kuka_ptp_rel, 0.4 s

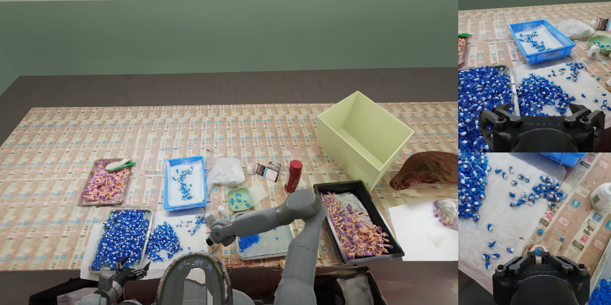R joints 25 70 -93 107 133 -20 46, 405 19 61, 25 19 -95, 59 -81 0, 10. L joints 129 -72 -73 -136 -27 30 32, 293 335 158, 77 -23 -59, -27 -96 2, 102. Camera -89 -58 1297, 66 -1 -75, -2 -100 0

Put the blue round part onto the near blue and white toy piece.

R: PTP_REL {A1 1.46, A2 1.27, A3 1.72, A4 0.87, A5 3.32, A6 -0.29, A7 2.17}
R: GRIP(3.3)
